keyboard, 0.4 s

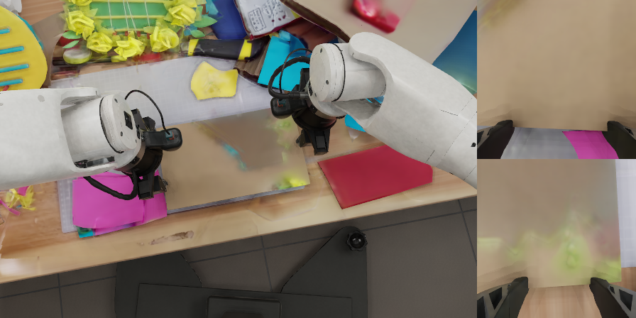R 107 865 263, -19 98 -2, -13 0 99, 50. L -151 862 196, 20 98 3, 19 -1 -98, 70. Camera 893, -1 97 23, 100 1 0

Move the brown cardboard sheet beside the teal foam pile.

R> d6 L> d6 w1 x1
